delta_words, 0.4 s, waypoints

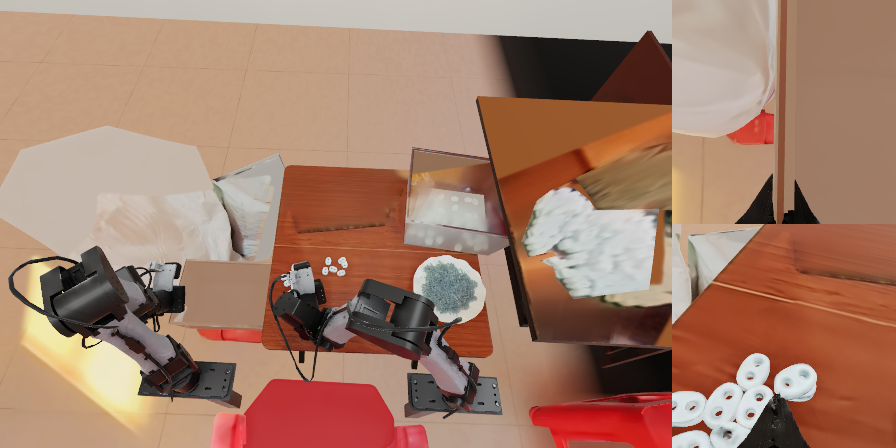R -74 941 396, -19 41 89, 97 -6 23, 0. L -412 1017 367, 15 86 48, 99 -15 -4, 3. Camera 953, 2 86 51, 100 -2 0

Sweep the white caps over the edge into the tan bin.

R left 71 up 1 ccw 1 tipleft 3 L right 0 tipaway 0 close 3
